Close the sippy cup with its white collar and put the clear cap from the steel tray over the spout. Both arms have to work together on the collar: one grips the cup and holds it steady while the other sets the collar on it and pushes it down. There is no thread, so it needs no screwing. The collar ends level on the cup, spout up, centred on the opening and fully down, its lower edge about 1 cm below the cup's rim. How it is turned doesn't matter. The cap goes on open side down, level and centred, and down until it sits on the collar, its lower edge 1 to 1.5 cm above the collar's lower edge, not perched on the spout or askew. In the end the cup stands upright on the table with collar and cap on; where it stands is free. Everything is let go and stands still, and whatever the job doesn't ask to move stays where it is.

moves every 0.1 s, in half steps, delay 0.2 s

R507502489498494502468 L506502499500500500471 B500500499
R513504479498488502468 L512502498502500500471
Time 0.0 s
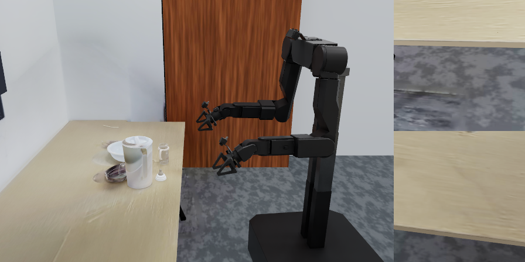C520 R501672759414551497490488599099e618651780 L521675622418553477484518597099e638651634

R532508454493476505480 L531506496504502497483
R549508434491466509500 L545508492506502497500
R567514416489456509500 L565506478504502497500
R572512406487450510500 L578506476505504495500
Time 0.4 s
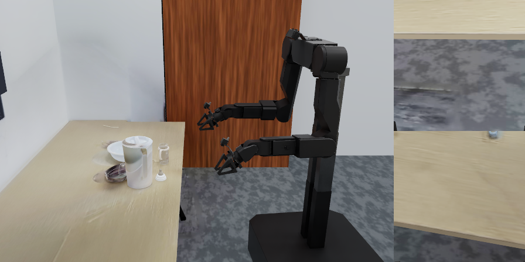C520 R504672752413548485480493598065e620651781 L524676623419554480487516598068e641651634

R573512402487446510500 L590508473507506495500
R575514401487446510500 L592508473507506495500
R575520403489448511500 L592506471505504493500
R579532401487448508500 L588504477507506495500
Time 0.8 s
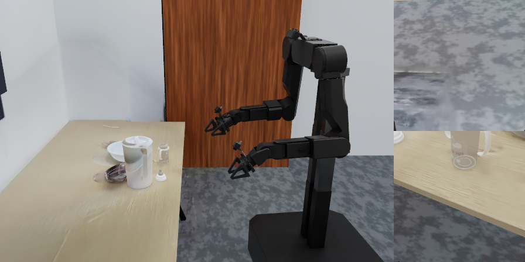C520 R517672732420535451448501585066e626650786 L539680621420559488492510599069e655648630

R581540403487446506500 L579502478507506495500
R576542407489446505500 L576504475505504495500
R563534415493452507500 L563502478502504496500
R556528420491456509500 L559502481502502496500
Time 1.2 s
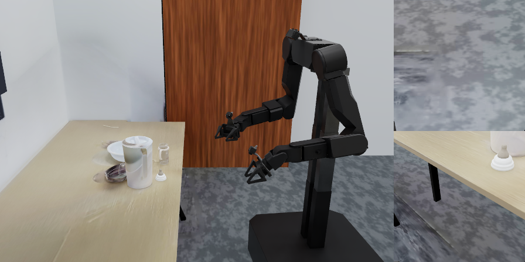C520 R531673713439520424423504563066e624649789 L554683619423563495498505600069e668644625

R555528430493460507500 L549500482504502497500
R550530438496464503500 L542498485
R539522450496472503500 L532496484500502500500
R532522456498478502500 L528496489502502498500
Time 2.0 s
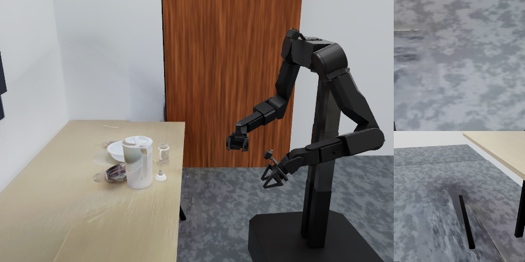C520 R548678688478504402402500522066e608648786 L571686616426567502503500600069e682636621

R507508493 L501492492
R507506493 L501492494
R507506491 L501492494
R507506491 L501492494
R505504495 L501494494
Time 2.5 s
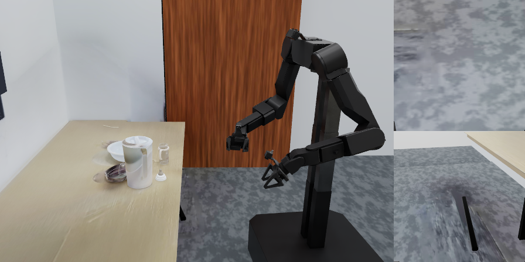C520 R549678688480504402402500520066e607648785 L572686615426567502503500600069e683635621

R502502496 L501498496
hold
hold
hold
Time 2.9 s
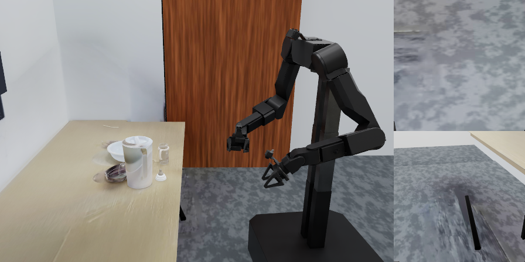C520 R549679687481504402402500519066e607648785 L572685615426567502503500600069e683635621

hold
B504498499
B509496497
B513494497
B517492497
B519491496
B519491496
B519491496
B519491496
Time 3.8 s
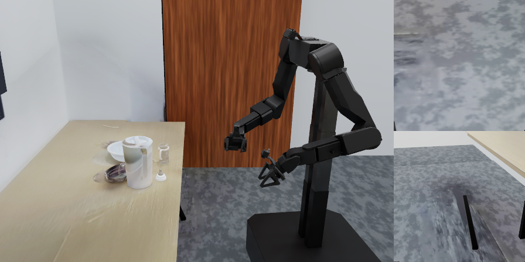C520 R546679689481504402402500519066e603648786 L567685617426567502503500600069e678635622

B519491497
B519491497
B519491496
B519491496
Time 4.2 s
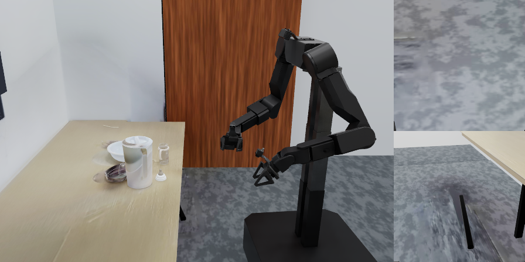C520 R541679691480504402402500520066e600648788 L562685619426567503504500600069e674635623

B519491496
B519491496
B519491497
B519491497
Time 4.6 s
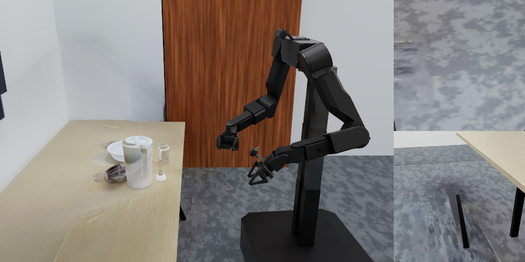C520 R536679693479504402402500521066e595648790 L557685621426567503505500600069e668635624

B519491497
B519491496
B519491496
B519491496
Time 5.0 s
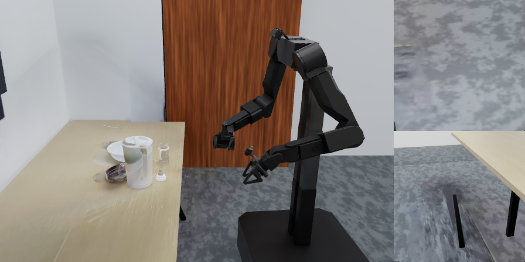C520 R531679696478504402402500522066e591648792 L551685623426567504506500600069e662635626

B519491497
B519491497
B519491496
B519491496
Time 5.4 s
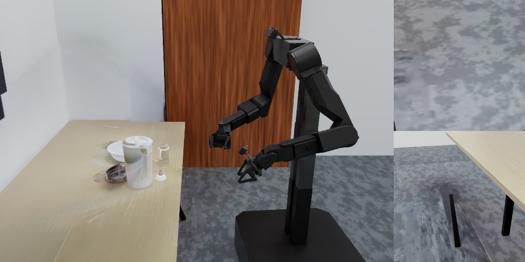C520 R526679698478504403403500522066e586648794 L546685626426567505506500600069e657635627

B519491496
B519491496
B519491497
B519491497
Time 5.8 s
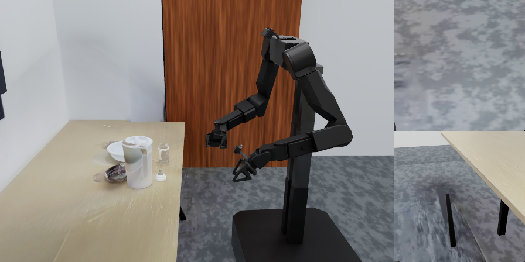C520 R521679701477504403403500523066e582648796 L540685628426567505507500600069e651635629

B519491497
B519491496
B519491496
B519491496
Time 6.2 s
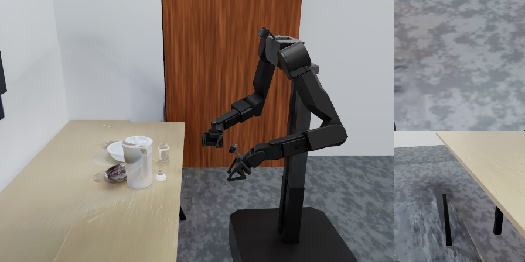C520 R516679703476504403403500524066e578648798 L535685630426567506508500600069e646635631

B519491497
B519491497
B519491497
B519491496
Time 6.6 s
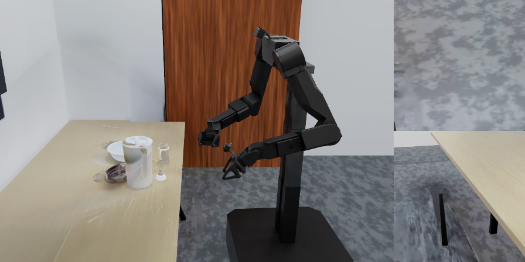C520 R511679706476504403403500524066e574648800 L529685633426567506508500600069e641635632

B519491496
B519491496
B519491496
B519491497
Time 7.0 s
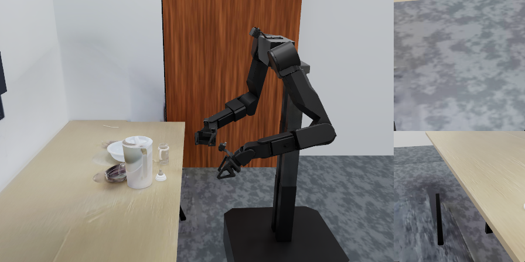C520 R506679708475504403403500525066e570648803 L524685635426567507509500600069e635635634

B519491497
B519491497
B519491496
B519491496
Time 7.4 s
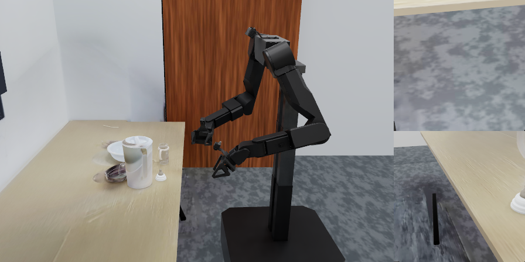C520 R502679711474504403403500526066e566648805 L519685638426567507510500600069e630635636

B519491496
B519491497
B519491497
B519492496
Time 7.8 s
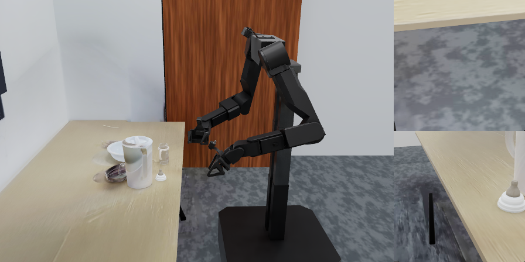C520 R498679713474504404404500526066e562648807 L514685640426567508510500599069e625635637

B519492496
B519492496
B519491496
B519491497
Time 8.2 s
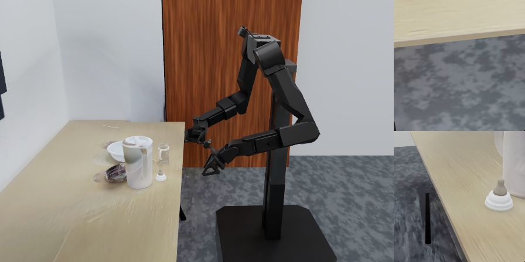C520 R492679716473504404404500527066e557648809 L508685643426567508511500599069e619635639

B519491497
B519491497
B519491496
B519491496
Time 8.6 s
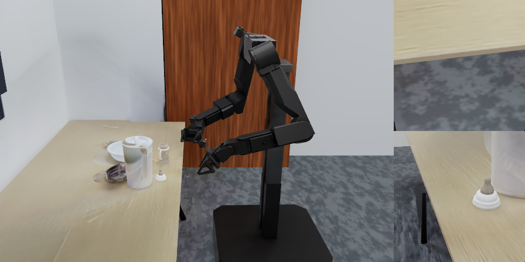C520 R487679719472504404404500528066e553648811 L503685645426567509512500599069e614635641

B519491496
B519491496
B519491497
B519491497
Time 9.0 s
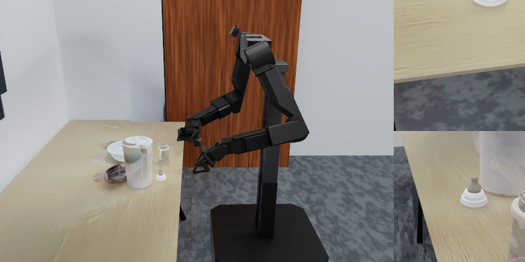C520 R483679721472504404404500529066e549648813 L498685648426567509513500599069e609635642

B519491496
B519491496
B519491496
B519491496
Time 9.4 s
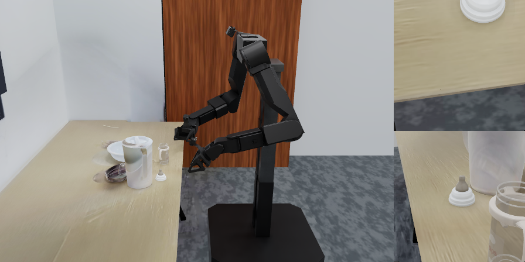C520 R478679724471504404404500529066e545648816 L492685650426567510513500599069e604635644

B519491497
B519491497
B519491497
B519491496
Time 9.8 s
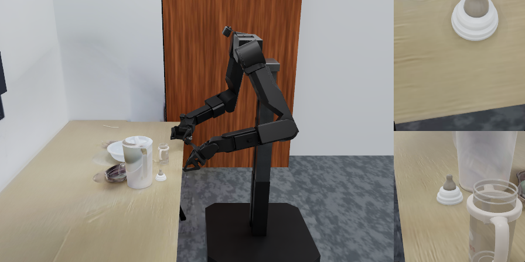C520 R474679727470504405405500530066e542648818 L488685653426567510514500599069e599635646

B519491496
B519491496
B519491496
B514494498
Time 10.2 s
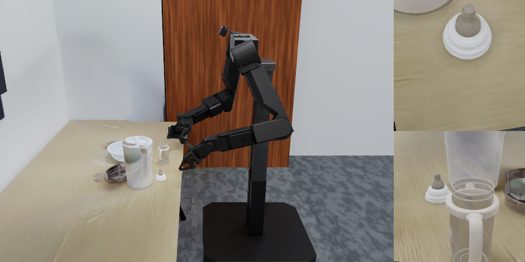C520 R469679729470504405405500530066e538648820 L483685656426567511515500599069e594635648

B510496499
B505498499
hold
hold
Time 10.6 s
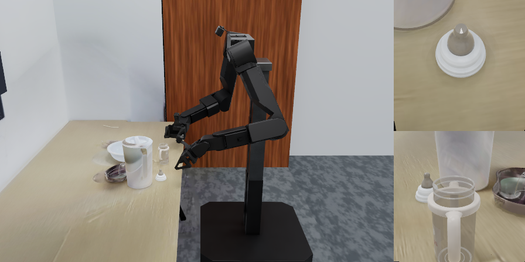C520 R465679732469504405405500531066e534648822 L478685658427567511515500599069e589635650

hold
R498510490 L492504504500496500500
R496516482 L484510506500492502500
R494532460500496498500 L464518514500484506500
R496540436498492500500 L452530526504478508500
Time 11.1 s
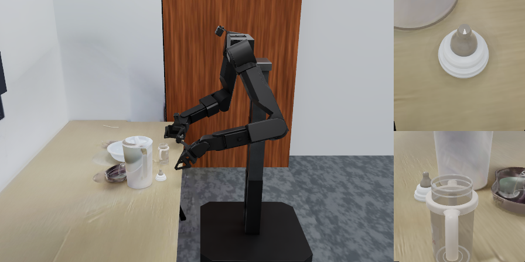C520 R464680732469505405405500531066e533648821 L477685657426567509514501599069e588636651

R492536434500492498500 L458538530506484504500
R494530444500494496500 L468536520504492500500
R496518464 L480528506
R500512472 L486522502
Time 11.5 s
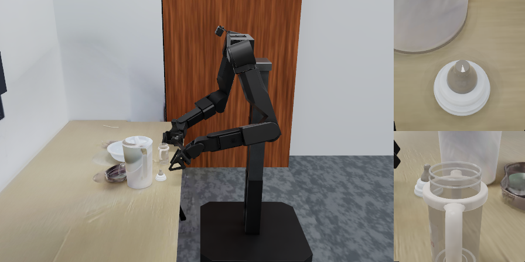C520 R462686723472504404404499528066e526648815 L469688660422563501502500600069e583642659

R504502480 L494516506
R504498484 L500514506
R504496488 L500510506
R504496488 L500510506
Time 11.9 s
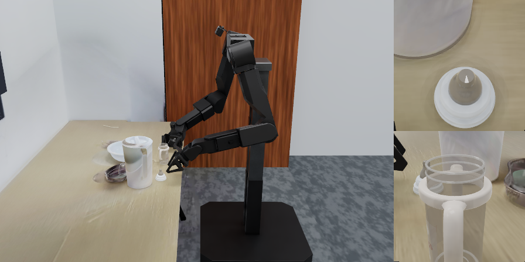C520 R462688720472505404404500528066e524648811 L467690660422563500501500600069e580643659

R504496488 L500510506
R502496488 L500510506
R502498492 L498506506
L498502504
hold
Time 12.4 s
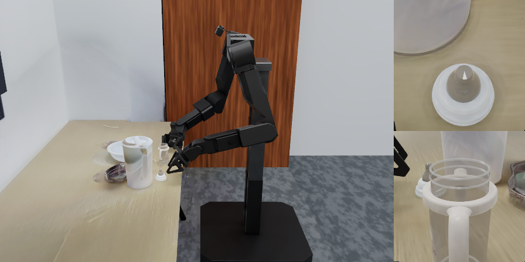C520 R462688719473504404404500527066e524648811 L467691660423563501501500600069e580644660

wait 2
R498502492 L494508502
R494502484 L490514502
R488502462 L476524504
R484502446 L468532504
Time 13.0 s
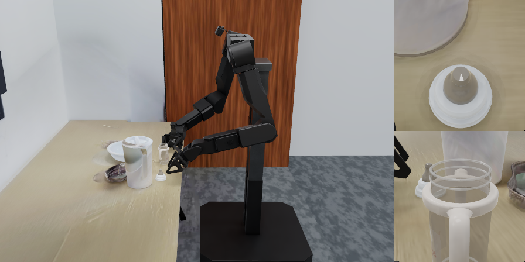C520 R462688718473505404404500527066e523648810 L466692661423563501501500600069e579644660

R486502442 L466534502
R490506450 L470532500
R494510466 L478526498
R494512476 L482522500
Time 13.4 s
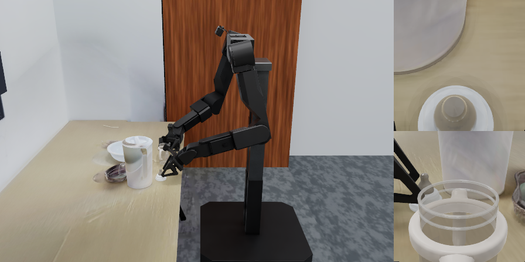C520 R459687708473504404404499527066e519647802 L460697662422563501501500600069e573646661

R496508484 L488516500
R496504488 L492512500
R500502494 L498506500
R500504498
